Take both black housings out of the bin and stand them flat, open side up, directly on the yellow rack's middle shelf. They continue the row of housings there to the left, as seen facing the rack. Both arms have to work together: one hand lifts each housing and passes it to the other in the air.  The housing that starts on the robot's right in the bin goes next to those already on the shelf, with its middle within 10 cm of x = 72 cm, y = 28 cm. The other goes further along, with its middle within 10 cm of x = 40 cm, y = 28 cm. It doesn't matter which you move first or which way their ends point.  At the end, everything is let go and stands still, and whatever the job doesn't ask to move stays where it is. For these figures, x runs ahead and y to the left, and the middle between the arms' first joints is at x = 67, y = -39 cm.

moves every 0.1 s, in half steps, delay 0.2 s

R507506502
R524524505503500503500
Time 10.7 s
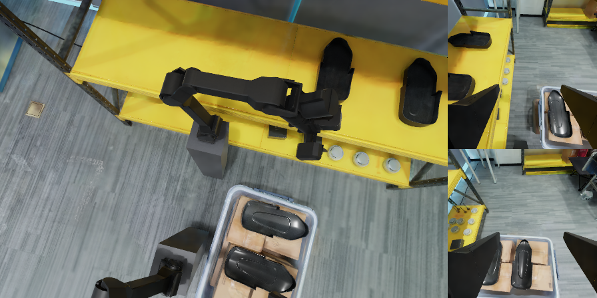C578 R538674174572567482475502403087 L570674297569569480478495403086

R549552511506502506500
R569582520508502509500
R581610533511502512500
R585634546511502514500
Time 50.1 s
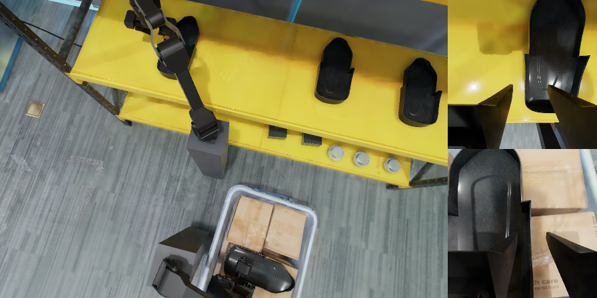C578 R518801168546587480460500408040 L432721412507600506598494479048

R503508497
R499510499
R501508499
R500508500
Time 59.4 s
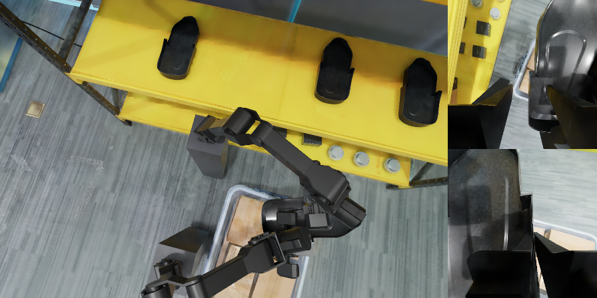C578 R556719221562579498496501400002 L561702257513599498509497400048

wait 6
L504510499499502499500
L507524499
L507528496
L506524497
L504524499497500500500
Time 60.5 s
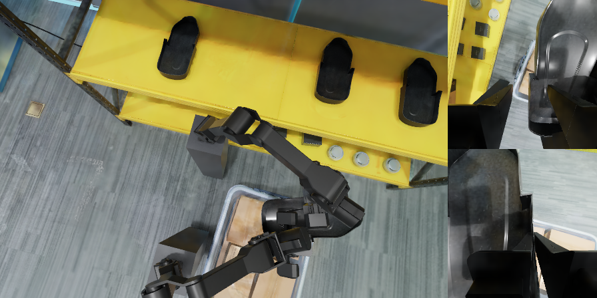C578 R556719221562579498496501400002 L562706257513599497508496400048

L504520499
L504518499
L503514497
L503514497
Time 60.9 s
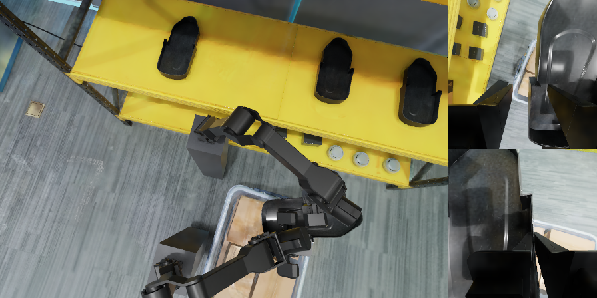C578 R556719221562579498496501400002 L563710257514599496509495401048

L504514499
L503514500
L501512499
L501506499497502500500
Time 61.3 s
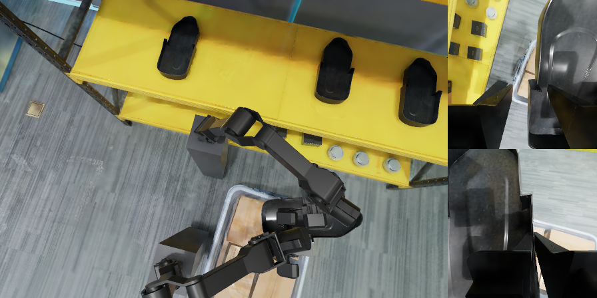C578 R556719221562579498496501400002 L564713256514599496508495400048

L501506499
L502508496
L502508496
L500508494
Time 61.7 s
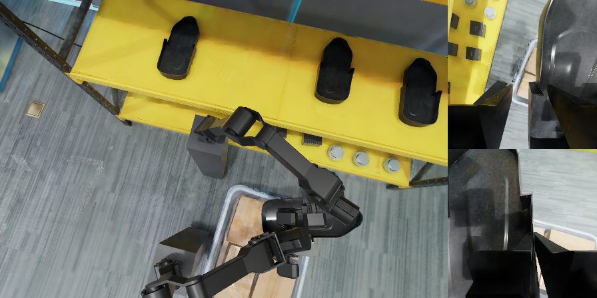C578 R556719221562579498496501400002 L564715256513599494508493401048

L502508496
L503508497
L502508496
L502508496
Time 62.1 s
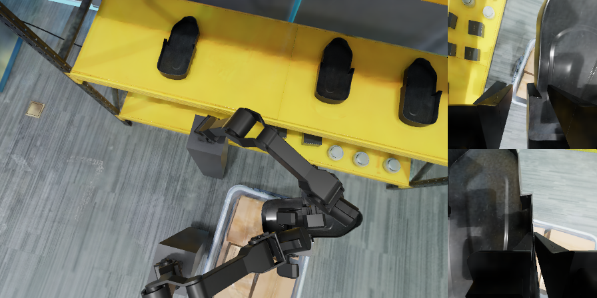C578 R556719221562579498496501400002 L564716255513599494507493400048

L502510496
L503508497
L501504499501500499460
L499502499500500500460
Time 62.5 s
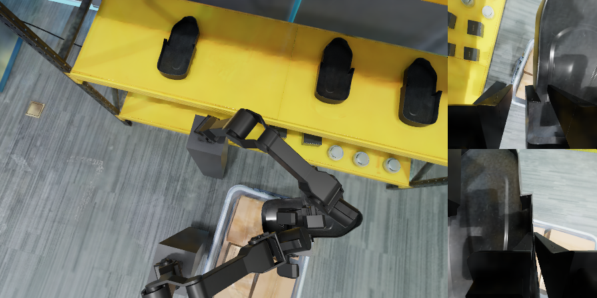C578 R556719221562579498496501400002 L565718255513599494507493400048

L499500499500500500468
L500500500501500501485
L500498500500500500486
L501498499500500500486
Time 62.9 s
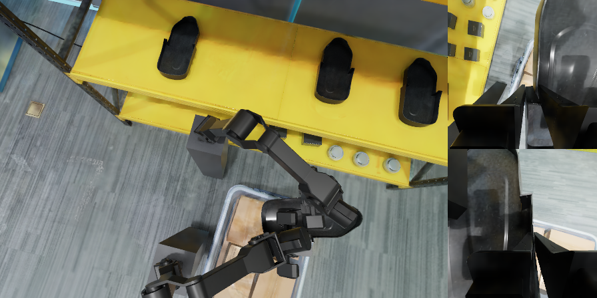C578 R556719221562579498496501400002 L565718255513599495507494400015

hold
hold
hold
hold
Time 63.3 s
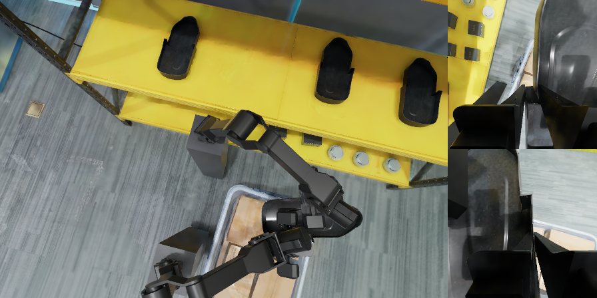C578 R556719221562579498495501400002 L565718255513599495507494400015

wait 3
R501500499500500500538
R500500500500500500538
R500500500500500500530
R499500499500500500509
R489496497
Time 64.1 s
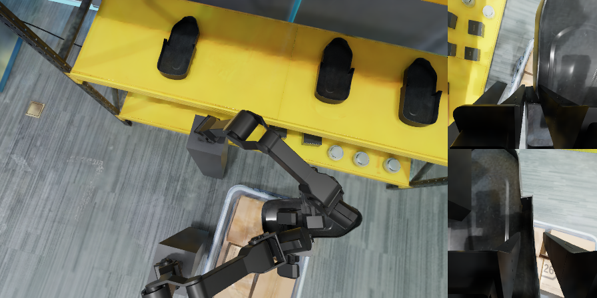C578 R557719221562578498496501400043 L565718255513599495507494400015

R479490495
R475486494
R479490495
R462474486
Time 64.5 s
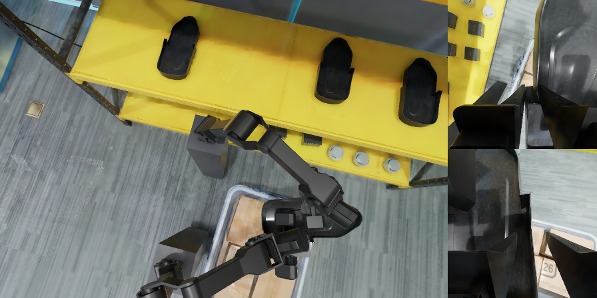C578 R553717220562578498496501400040 L565718255513599495507494400015

R444452476
R456432465
R480420456
R495428460
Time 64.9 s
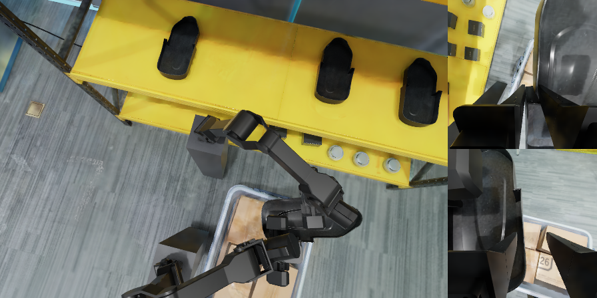C578 R545706215562578498495501400040 L565718254513599495507494400015

R501444469
R500474486
R500492497
R499502501
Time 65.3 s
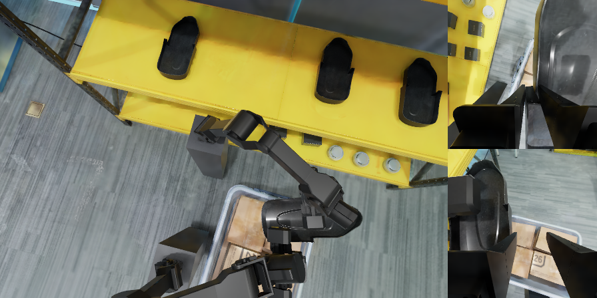C578 R545697210562578498495502400040 L565718254513599495507494400015

hold
L503502506
L511500517500496500490
L523504536501492501490
L535506555501488501490
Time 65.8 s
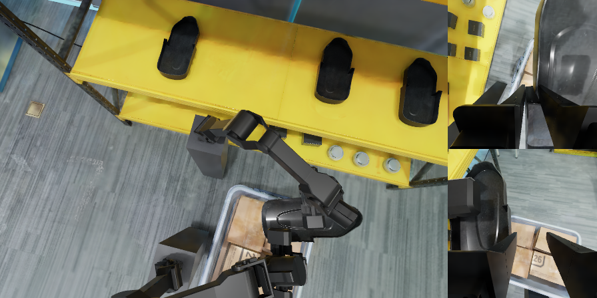C578 R545697210562578498495502400040 L566718257513599496509494401015

L543508575503484503490
L549510592501482504490
L551510609501480504490
L550512629503478506490
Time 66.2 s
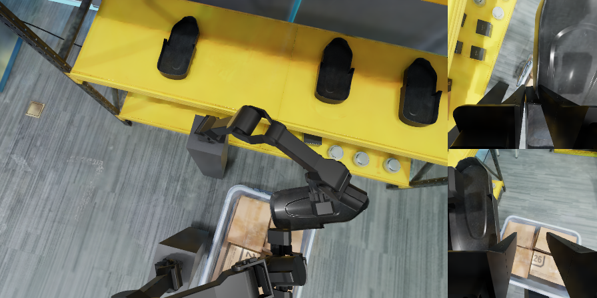C578 R545697210562578498495502400040 L575719272512599498521496402015

L544514643503474506490
L537514658503472506490
L525514672501470507490
L511516683501468507490
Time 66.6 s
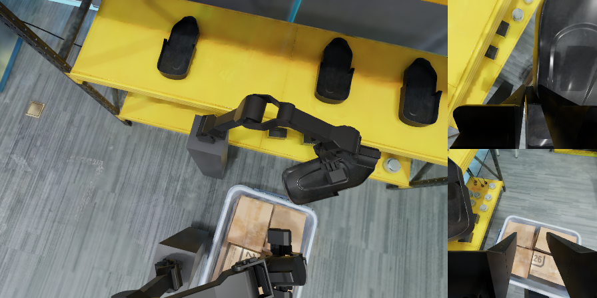C578 R545697210562578498495501400040 L584721301508600502539498408015

L494518688498468507490
L478516692498466507490
L458516691498466507490
L438516691498466507490
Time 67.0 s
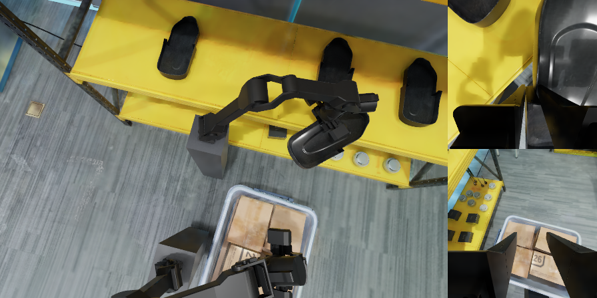C578 R545697210562578498495501400040 L582724338504600502559499420015

L420516683496466507490
L405518673494466506490
L393516660496466504490
L380516644496468504490
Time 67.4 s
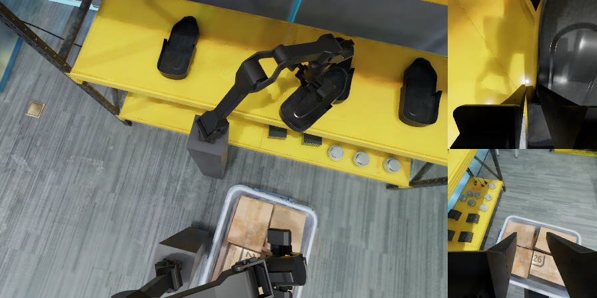C578 R545697210562578498495501400040 L569726369500600500575500434015

L372516627494468503490
L368514611494470503490
L365514595494470503490
L366512580493474501490
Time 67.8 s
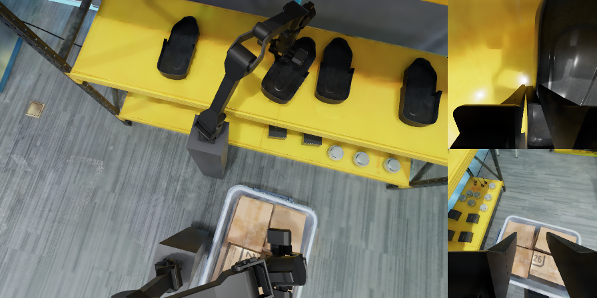C578 R545697210562578498495501400040 L542729397498600496590500456015

L374512565494476500490
L384510549496478498490
L399510536497480500490
L412508526497484500490
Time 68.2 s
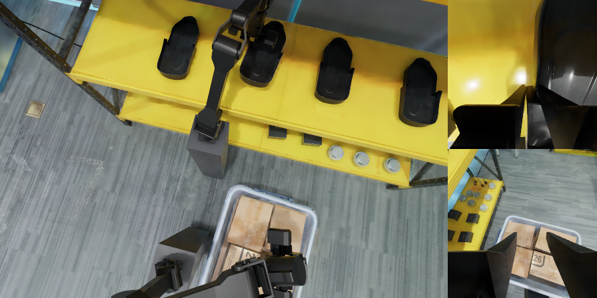C578 R545697210562578498495501400040 L518731409500600493596498471015

L430508517496488498490
L447506511497490500490
L473502506
L490502501
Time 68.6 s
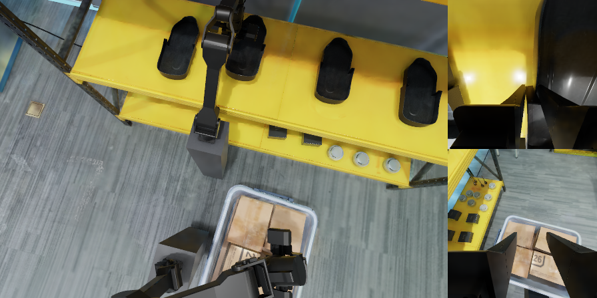C578 R545697210562578498495501400040 L506732412501600491598497479015

hold
hold
hold
hold
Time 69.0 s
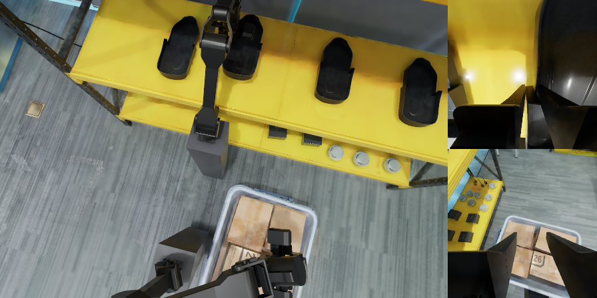C578 R545697210562578498495502400040 L505732413501600491598497480015

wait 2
L500504500
L500508500
L500510500
L500510500
L500508500
L503510500
L500508500
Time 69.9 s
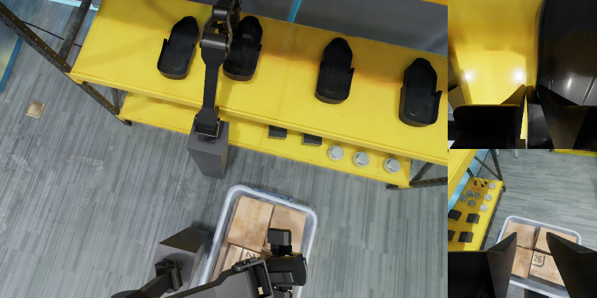C578 R545697210562578498495502400040 L505734412501600491598497480015

L500508500
L499508501
L500510500
L500510500
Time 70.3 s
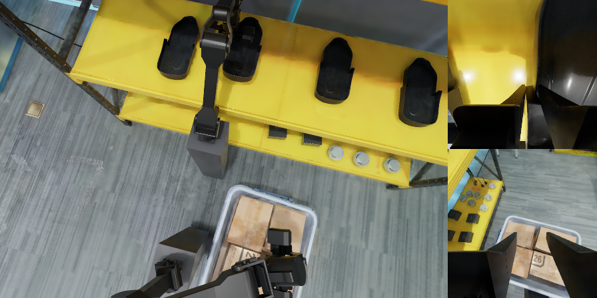C578 R545697210562578498495502400040 L505736412501600491598497480015

L500508500
L500508500
L500508500
L500508500
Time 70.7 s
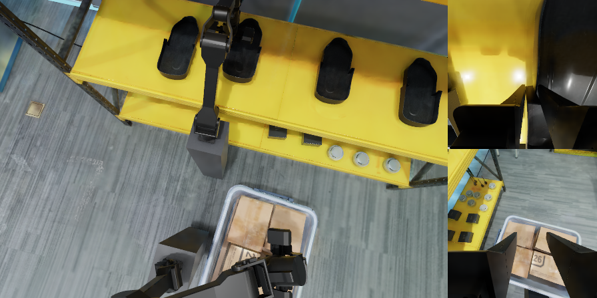C578 R545697210562578498495502400040 L505738412501600491598497480015

L499508501
L500510500
L501508501
L500510500
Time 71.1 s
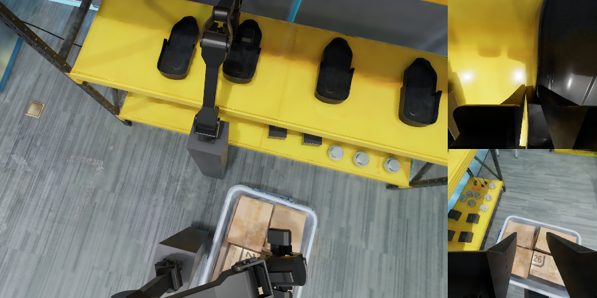C578 R545697210562578498495502400040 L505739412501600491598497480015

L500510500
L500508500
L500508500
L501508501
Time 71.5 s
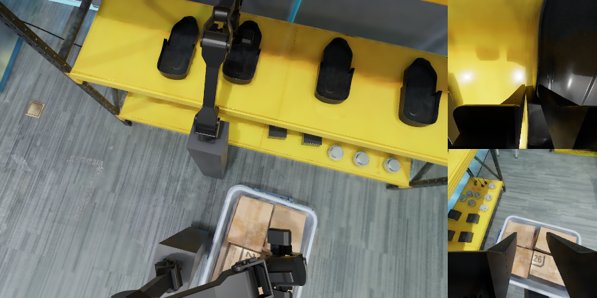C578 R545697210562578498495502400040 L505741412501600491598497480015

L500510500
L500508500
L500508500
L500510500
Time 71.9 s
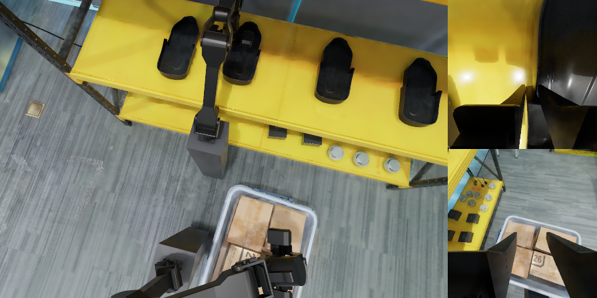C578 R545697210562578498495502400040 L505743412501600491598497480015

L500510500
L500508503
L500508500
L500508500
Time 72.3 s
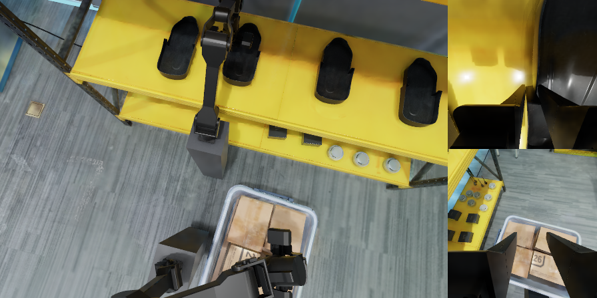C578 R545697210562578498495501400040 L505745412501600491598497480015

L500510500
L500508500
L500510500
L500508500
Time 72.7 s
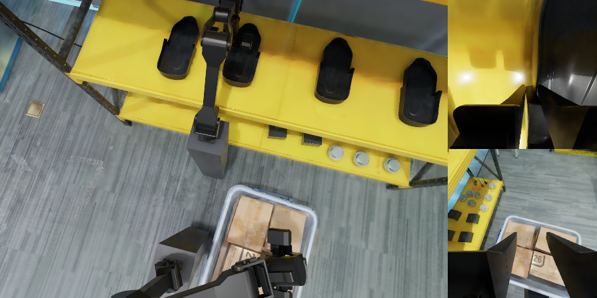C578 R545697210562578498495501400040 L505746412501600491598497480015

L500508500
L500500500
L500500500
hold
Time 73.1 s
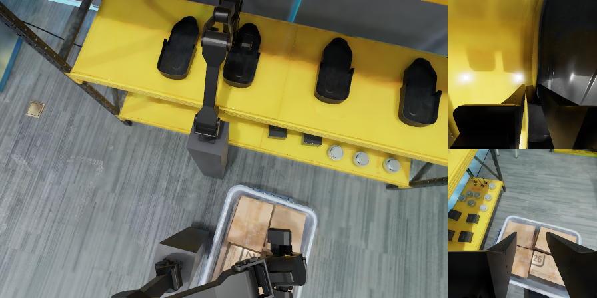C578 R545697210562578498495501400040 L505747412501600491598497480015

hold
L500502500500500500533
L500500500500500500533
L500500500500500500529
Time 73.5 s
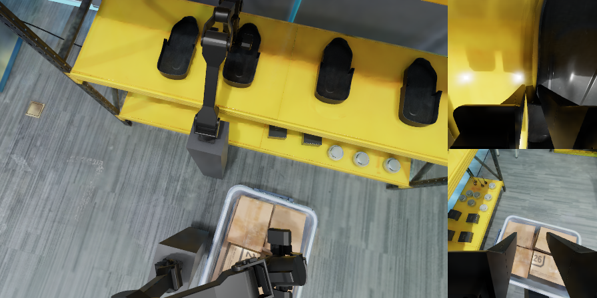C578 R545697210562578498495501400040 L505747412501600491598497480029

L500500500500500500508
L500478500
L499458501
L499430493504500499500
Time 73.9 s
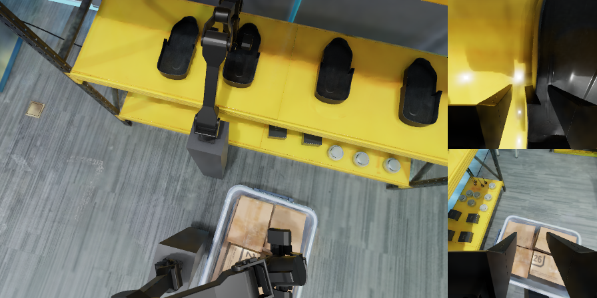C578 R545697210562578498495501400040 L505746413501600491598497480048

L495414483507500499500
L490414463513500496500
L487420446517500495500
L489440447516500496500
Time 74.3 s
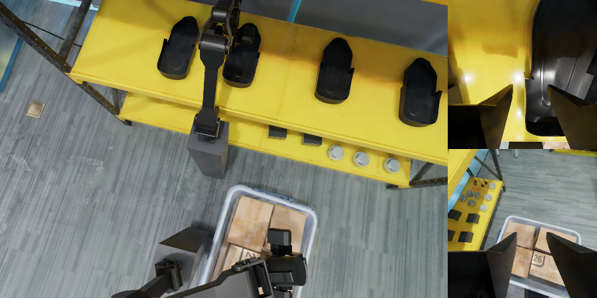C578 R545697210562578498495501400040 L504728407503600497598497480048

L490452460514500498500
L495478480507500499500
L500492494
hold
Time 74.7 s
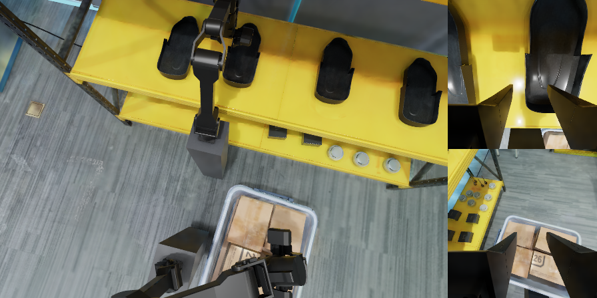C578 R545697210562578498495501400040 L502721401504600505598497479048

hold
hold
hold
hold
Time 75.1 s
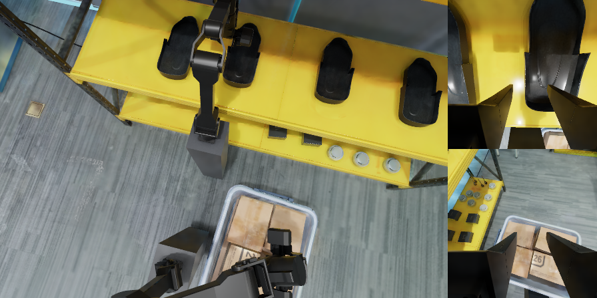C578 R545697210562578498495501400040 L502721401504600505598497479048

hold
hold
hold
hold
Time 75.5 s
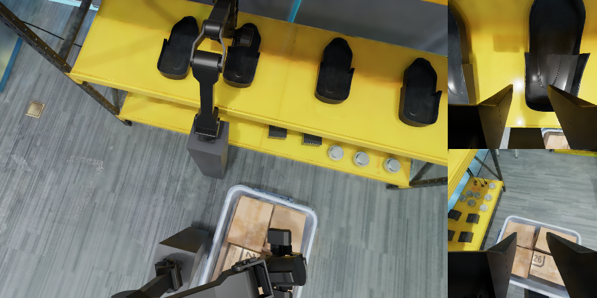C578 R545697210562578498495501400040 L502721401504600505598497479048

hold
hold
hold
hold
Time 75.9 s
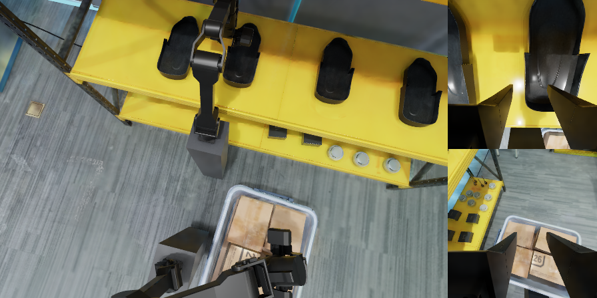C578 R545697210562578498495501400040 L502721401504600505598497479048

done
